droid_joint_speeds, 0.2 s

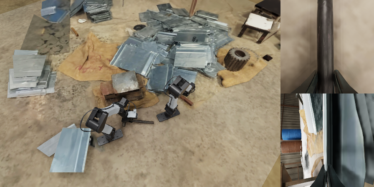R joints -68 83 32 -37 -72 -4, 221 -380 101, 89 34 -30, -25 -20 -95, 4. L joints -51 73 29 -35 29 64, 66 54 25, -27 -43 -86, -88 46 5, 21. Camera -468 202 1233, 52 -22 -83, -38 -92 0

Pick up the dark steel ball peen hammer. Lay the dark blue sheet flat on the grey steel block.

[-0.21, 0.10, 0.43, -0.90, -0.03, -0.52, 1.00, -0.08, -0.49, 0.57, -0.62, 0.04, -0.50, 1.00]
